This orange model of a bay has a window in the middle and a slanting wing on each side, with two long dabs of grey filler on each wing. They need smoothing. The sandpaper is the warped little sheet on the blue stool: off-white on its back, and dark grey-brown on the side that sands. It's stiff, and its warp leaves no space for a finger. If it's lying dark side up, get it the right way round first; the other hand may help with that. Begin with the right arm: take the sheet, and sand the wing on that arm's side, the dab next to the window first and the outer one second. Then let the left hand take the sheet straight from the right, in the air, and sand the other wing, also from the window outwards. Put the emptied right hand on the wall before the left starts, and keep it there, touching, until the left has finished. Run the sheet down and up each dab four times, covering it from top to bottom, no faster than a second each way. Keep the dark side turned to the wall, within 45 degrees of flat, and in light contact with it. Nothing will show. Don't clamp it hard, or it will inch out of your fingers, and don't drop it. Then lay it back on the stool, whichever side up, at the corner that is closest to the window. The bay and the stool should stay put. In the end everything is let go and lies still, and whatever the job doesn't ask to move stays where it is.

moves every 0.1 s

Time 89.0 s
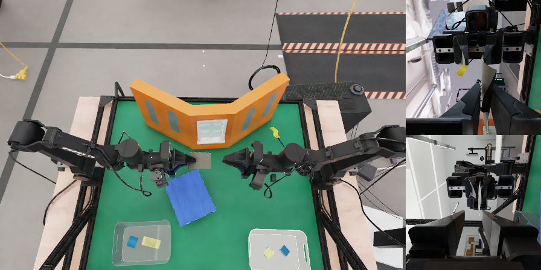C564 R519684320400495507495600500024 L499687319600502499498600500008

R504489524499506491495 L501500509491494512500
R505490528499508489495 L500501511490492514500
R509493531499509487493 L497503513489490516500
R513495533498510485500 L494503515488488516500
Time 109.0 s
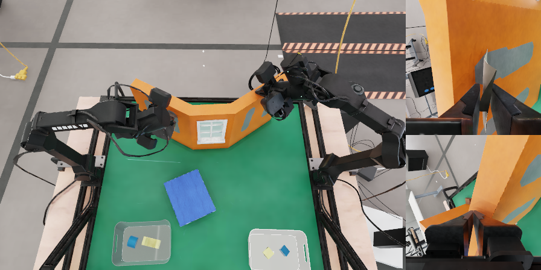C564 R548678378442569544555573458000 L473685358535572560465570437008

L501543500
L501544501
L501545501
L500544501
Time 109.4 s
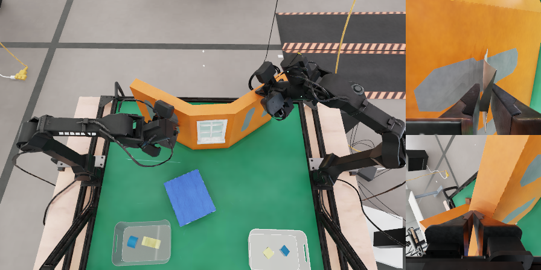C564 R548678378442569544555573458000 L473701357535572560465570437008

L500545501
L500544501
L500544502
L500541501
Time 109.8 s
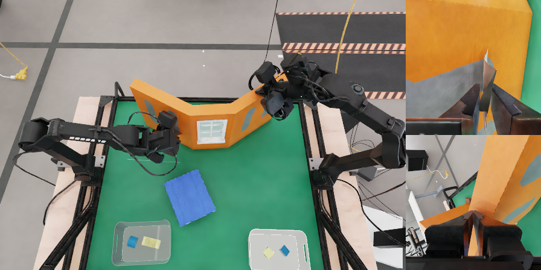C564 R548678378442569544555573458000 L474717357535572560465570437008

L500538501
L499522502
L498509502
L499489502
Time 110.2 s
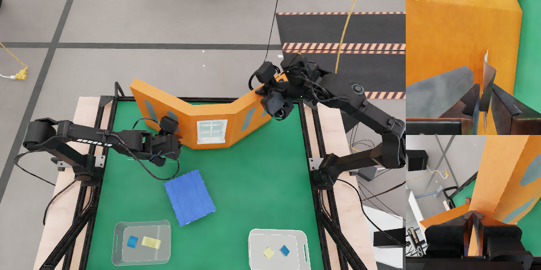C564 R548678378442569544555573458000 L474725357535572560465569437008

L498476502
L498463502
L499458501
L499456501
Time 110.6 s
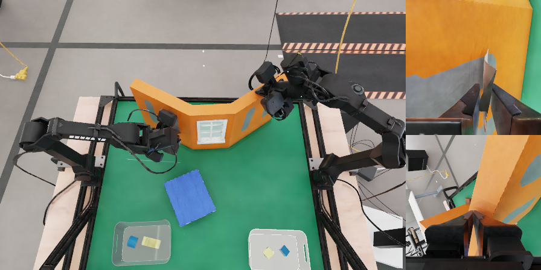C564 R548678378442569544555573458000 L473711358533573560464568436008

L499456501
L499457501
L500456501
L499456501
